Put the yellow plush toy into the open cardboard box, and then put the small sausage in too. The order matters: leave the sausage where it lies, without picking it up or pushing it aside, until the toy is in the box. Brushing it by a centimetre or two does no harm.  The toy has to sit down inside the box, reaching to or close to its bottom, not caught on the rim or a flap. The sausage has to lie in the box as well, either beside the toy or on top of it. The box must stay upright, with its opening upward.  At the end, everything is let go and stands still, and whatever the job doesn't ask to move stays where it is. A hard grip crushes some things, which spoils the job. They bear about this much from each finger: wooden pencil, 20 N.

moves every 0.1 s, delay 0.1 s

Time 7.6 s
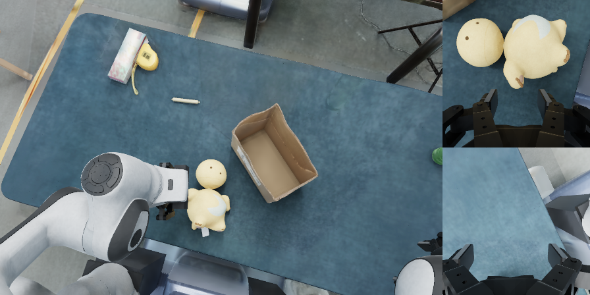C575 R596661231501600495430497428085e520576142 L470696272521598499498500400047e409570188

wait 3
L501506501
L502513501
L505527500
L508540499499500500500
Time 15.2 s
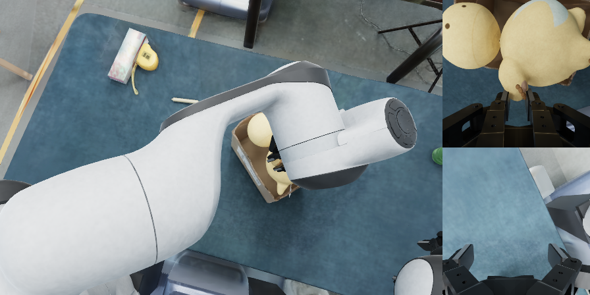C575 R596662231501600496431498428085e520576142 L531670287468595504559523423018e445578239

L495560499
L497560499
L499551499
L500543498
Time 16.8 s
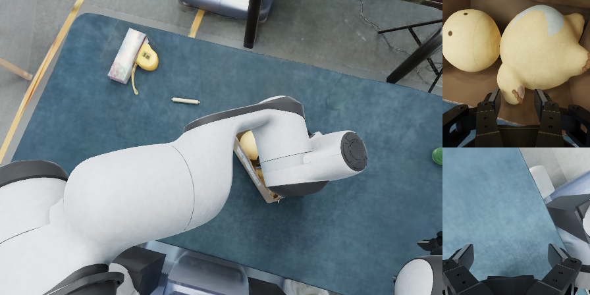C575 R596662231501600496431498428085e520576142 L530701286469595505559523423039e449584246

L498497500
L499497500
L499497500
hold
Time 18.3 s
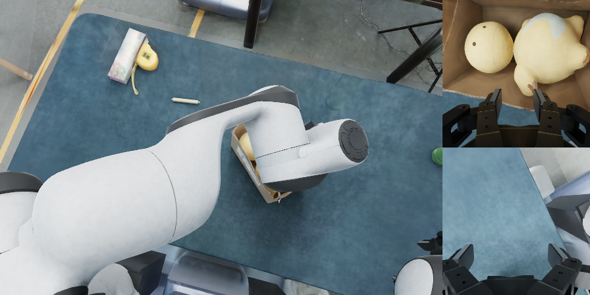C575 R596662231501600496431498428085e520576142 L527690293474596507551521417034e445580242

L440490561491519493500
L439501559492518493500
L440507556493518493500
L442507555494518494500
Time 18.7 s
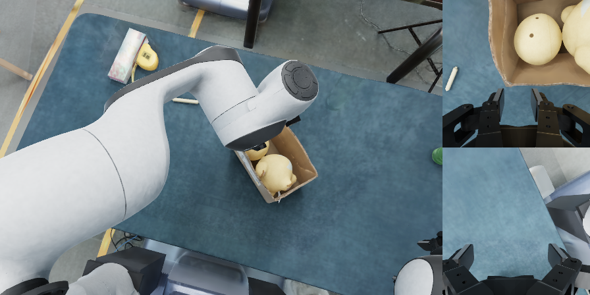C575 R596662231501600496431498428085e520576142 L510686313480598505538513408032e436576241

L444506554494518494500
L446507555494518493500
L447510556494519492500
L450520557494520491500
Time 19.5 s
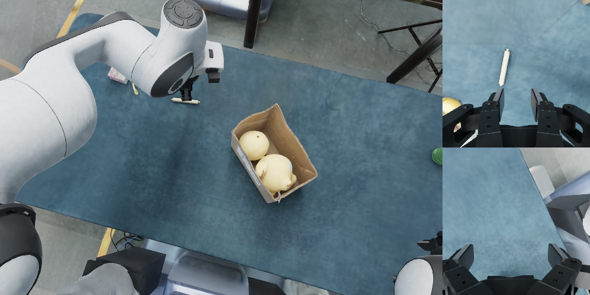C575 R596662232501600496431498428085e520576142 L473694346491599504506505400032e425580251

L494565528495517491500
L503552519497513493500
L507537514498510495500
L507520512499507497500
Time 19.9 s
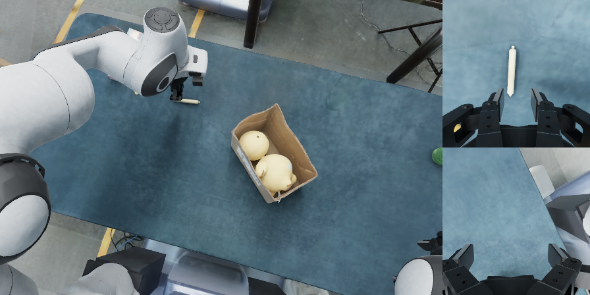C575 R596662232501600496431498428085e520576142 L469711352498600500492500400032e421587262

L506509511499505498500
L504503511500504498500
L504502510500504498500
L504503509500504498500
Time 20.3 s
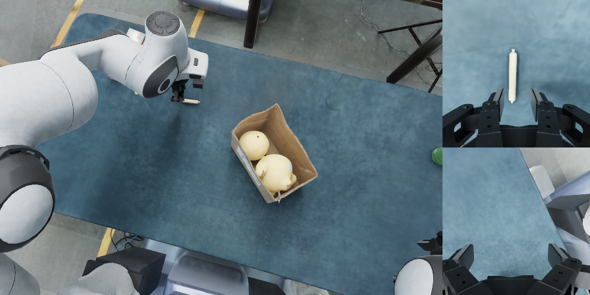C575 R596662232501600496431498428085e520576142 L469714353499600500490500401032e421590264

L504503508499503498500
L504504507
L503504505
L502503502
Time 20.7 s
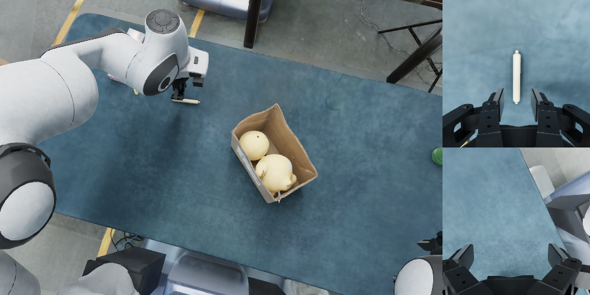C575 R596662232501600496431498428085e520576142 L470714355500600501487501401032e421590265

hold
hold
L498498498
L498498498
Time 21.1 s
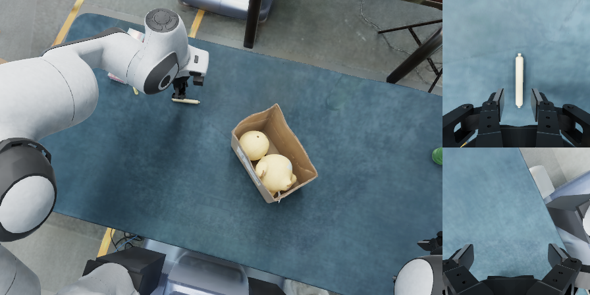C575 R596662232501600496431498428085e520576142 L471715355501600500487500401032e420592267

L499498497
L499498498
L499498498
L499498499
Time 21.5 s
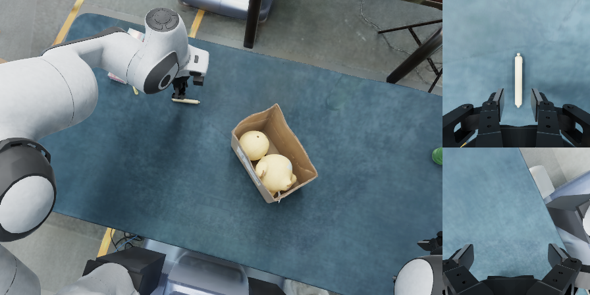C575 R596662232501600496431498428085e520576142 L471715355501600499487500401032e420592267

L499498499
L499498499
L499505499
L499512499
L498525498
L499539498
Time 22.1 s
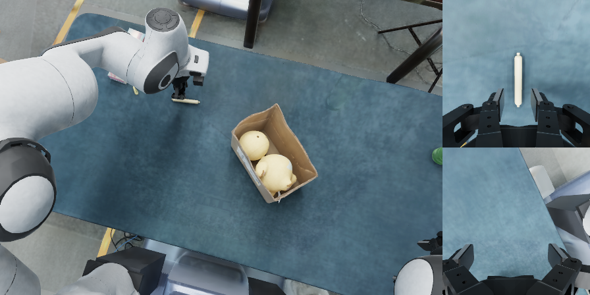C575 R596662232501600496431498428085e520576142 L470716355500600499486499401032e420592267

L500544499
L503544501
L505536502
L505527504503498499500
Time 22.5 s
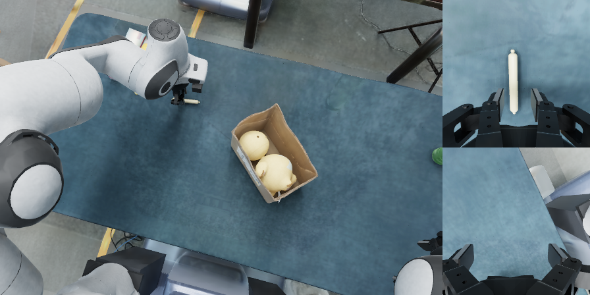C575 R596662232501600496431498428085e520576142 L469725353500600497485497401032e420596270

L505520506503498500500
L505516507503498500500
L505512507503497500500
L506510507503497499500
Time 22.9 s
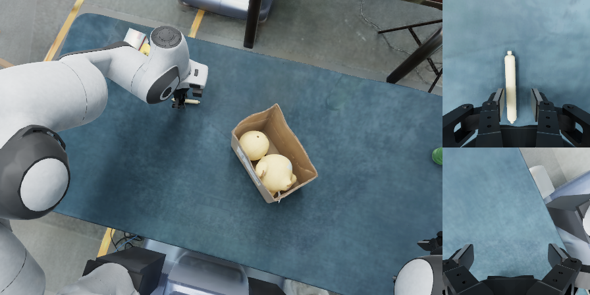C575 R596662232501600496431498428085e520576142 L469730353499600497485497401032e421598272

L505508507503497499479
L505507507503497499479
L505507507503497499482
L505507506503498499492
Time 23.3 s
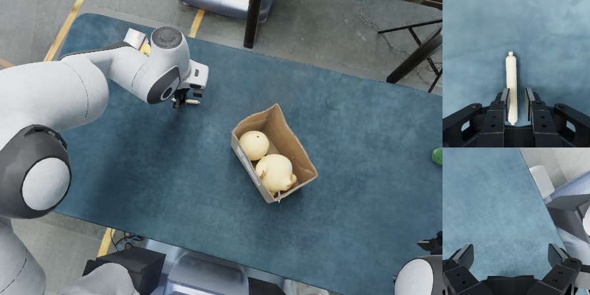C575 R596662232501600496431498428085e520576142 L469730353499600497485497401015e421599272

L504507505502498499500
L503506503
L502504502
L501502501
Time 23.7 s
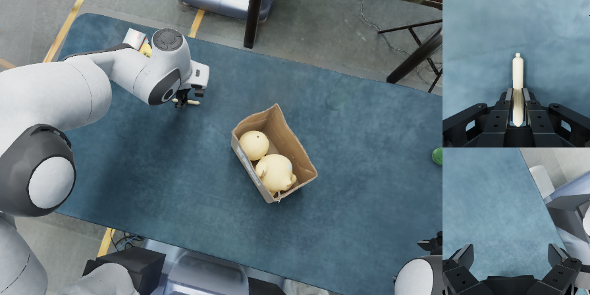C575 R596662232501600496431498428085e520576142 L470732354500600499487499401011e422600273

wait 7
L500492500500498500500
L500484500500495500500
L501462499500486500500
L502440496500479500500
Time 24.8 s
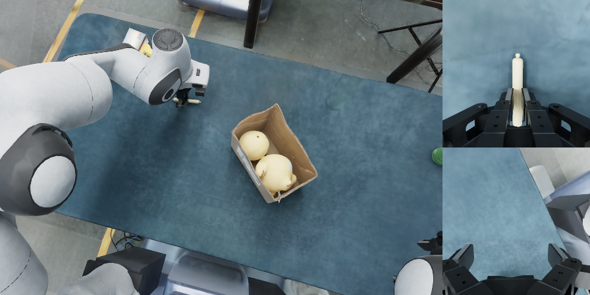C575 R596662232501600496431498428085e520576142 L470732355501600500490500400011e422599273

L509417487499470501500
L514402478498464502500
L527402463498459502500
L537410450498457502500
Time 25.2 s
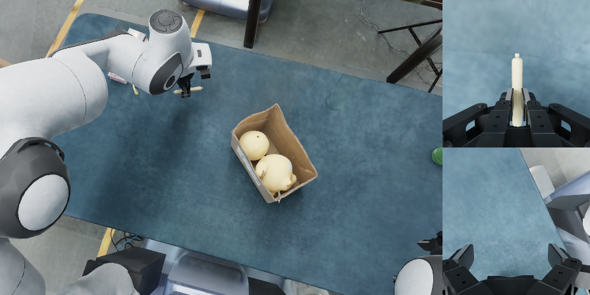C575 R596662232501600496431498428085e520576142 L474714357502600502520501402011e424592266

L548429437497457502500
L553446429496458501500
L557464425496460501500
L557476425496462501500
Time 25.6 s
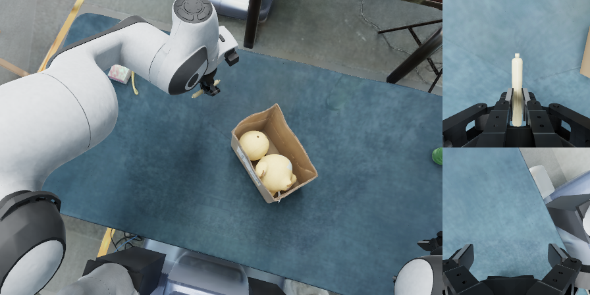C575 R596662232501600496431498428085e520576142 L491693345501600503559501419011e431582253

L557483426497464501500
L556486428497465501500
L549487435497468501500
L541487442497472501500
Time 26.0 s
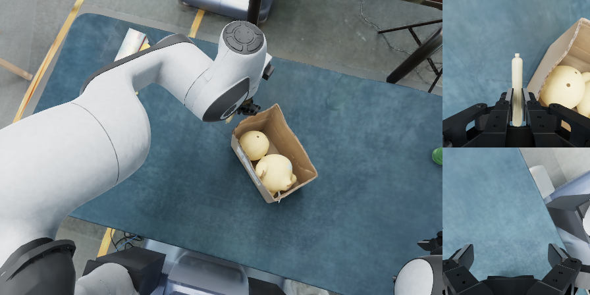C575 R596662231501600496431498428085e520576142 L513689327501600502583500445011e437579245

L525488455497479502500
L513489466497484502500
L500490478497490502500
L493490485497494502500
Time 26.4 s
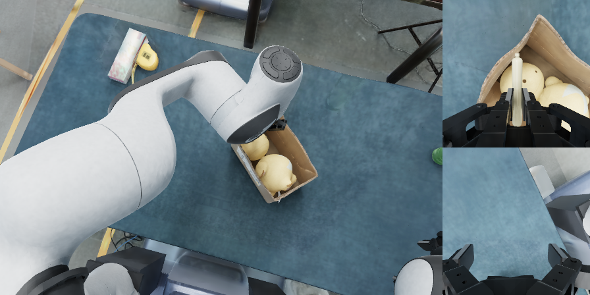C575 R596662231501600496431498428085e520576142 L525688315501600502593500463011e440578242

L490491488497497502500
L490491489497498502500
L490491489497499502500
L490491489497499502500
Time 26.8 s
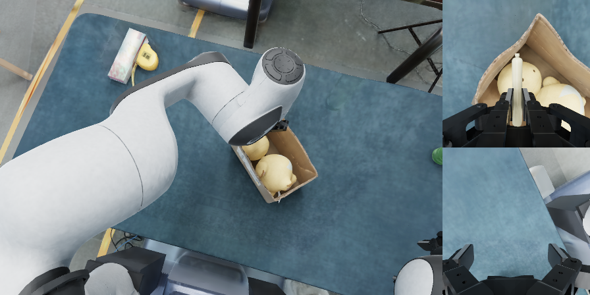C575 R596662231501600496431498428085e520576142 L525688315501600502594500466011e441578242

L492491491
L494493493
L495497495
L497501497
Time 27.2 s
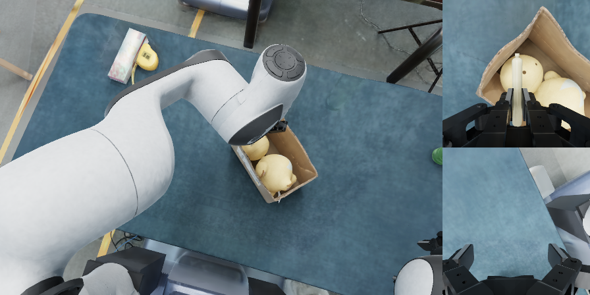C575 R596662231501600496431498428085e520576142 L523685313499600500594501467011e440577240

L498503498
L499503500
L501502501
L502501501
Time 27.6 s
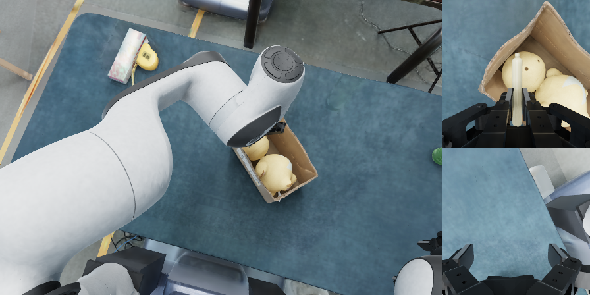C575 R596662231501600496431498428085e520576142 L522686312499600500595501467011e439576239

L503500501
L503500501
L502501502
L502501502
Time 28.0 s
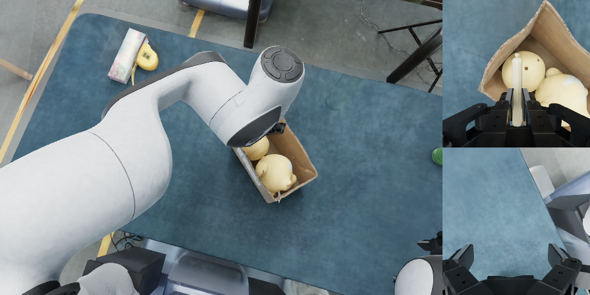C575 R596662231501600496431498428085e520576142 L522686312499600499594501466011e439576240

L502501502
L502501502
L502501502
L502501501
hold
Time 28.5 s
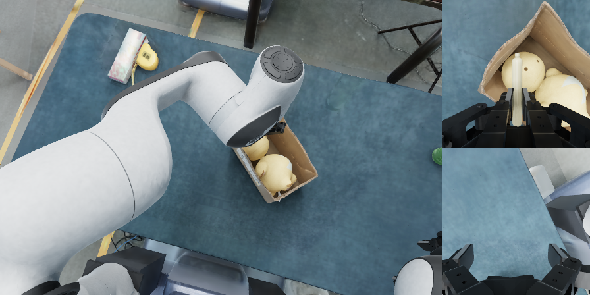C575 R596662231501600496431498428085e520576142 L522685312499600500594501466011e439576240

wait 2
L500508498500498500500
L500514496500497500500
L499527494500495500500
L499538493500494500500
L499542495500494500500
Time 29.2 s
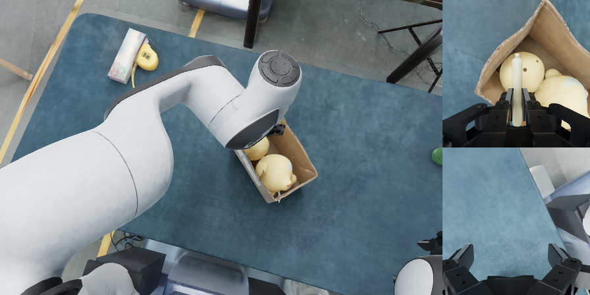C575 R596662231501600496431498428085e520576142 L522689311500600499594499467011e440577241

L498543498501496501500
L498534501501497502500
L499526502502497502500
L500518502502497502500
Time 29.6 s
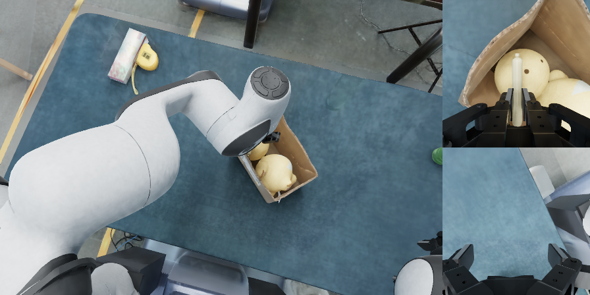C575 R596662231501600496431498428085e520576142 L522701310502600497595498469011e441580245

L500514502503498502500
L500509502503498503500
L499506502503498503500
L500503502503498503508
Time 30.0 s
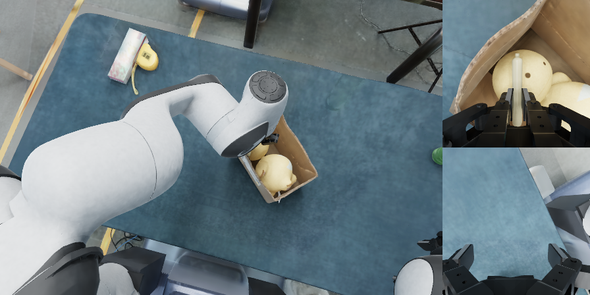C575 R596662231501600496431498428085e520576142 L522705310502600497595497470011e442581247

L500502502503498502508
L499502503503498502506
L499502503503498502500
L499502501502499502500
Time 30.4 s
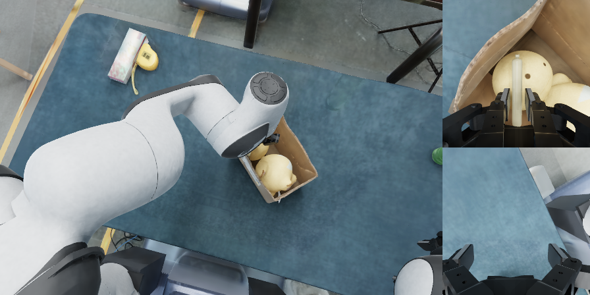C575 R596662231501600496431498428085e520576142 L522705310501600498595498470019e443581247

hold
hold
hold
hold
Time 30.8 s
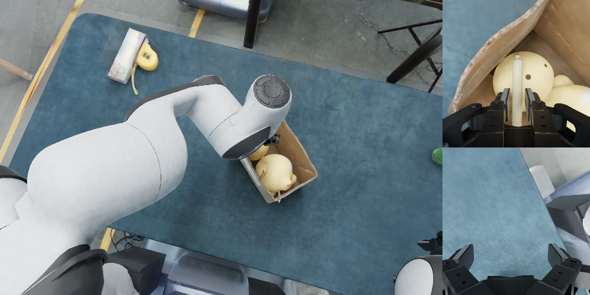C575 R596662231501600496431498428085e520576142 L522705310500600500596500471019e443581246

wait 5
L500494500
L500488500
L500472500
L500457500
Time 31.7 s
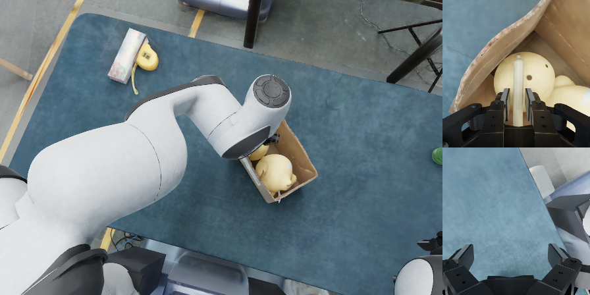C575 R596662231501600496431498428085e520576142 L522705310500600500596500471019e443581246

L499439499499500500540
L498426496498500501540
L497427494498501501540
L497433493498502500540
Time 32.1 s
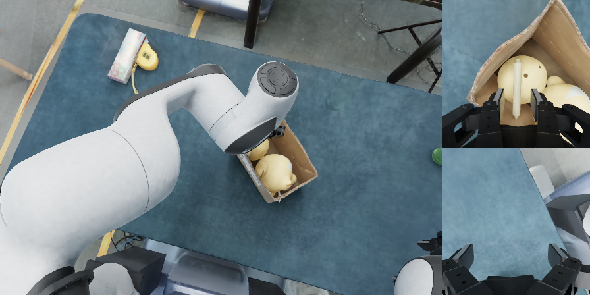C575 R596662231501600496431498428085e520576142 L523692312500600502596501473036e441578241

L497450492497502500540
L496465492496502500535
L496480492496502500526
L497489493495502500517
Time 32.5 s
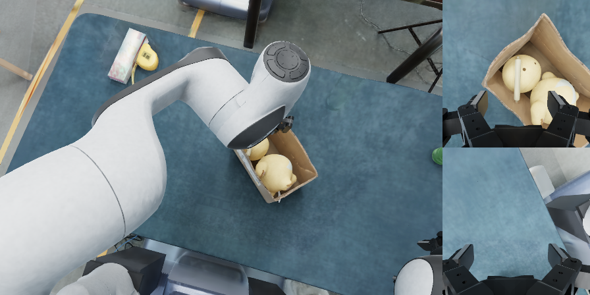C575 R596662231501600496431498428085e520576142 L523677312500600504596501473073e438574235

L497494493495502500507
L498494493496502500500
L498494494496503500500
L498494494496503500500
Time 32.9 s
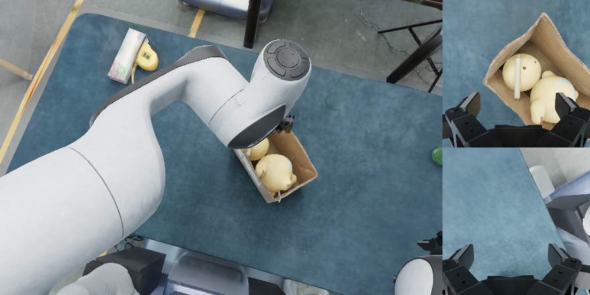C575 R596662231501600496431498428085e520576142 L523677312500600503596501473085e438574235

L498494495497502500500
L499494497
L499496498
L500497499
